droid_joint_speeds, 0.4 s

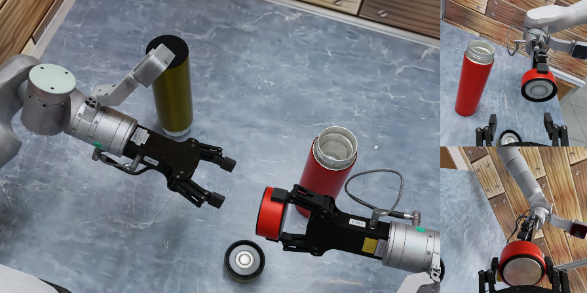R joints 68 66 -101 -91 -24 -61 -21, 344 -123 215, 0 99 -11, 36 10 93, 67. L joints -29 32 33 -94 -41 40 -59, 378 -31 200, -6 -96 -26, -91 -5 41, 69. Camera 85 -114 865, 46 13 -88, 28 -96 1

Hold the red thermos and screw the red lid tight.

[0.28, 0.11, 0.18, 0.07, -0.30, -0.22, 0.12, 0.63, 0.09, -0.21, 0.08, 0.06, 0.25, -0.37, 0.32, 0.00]
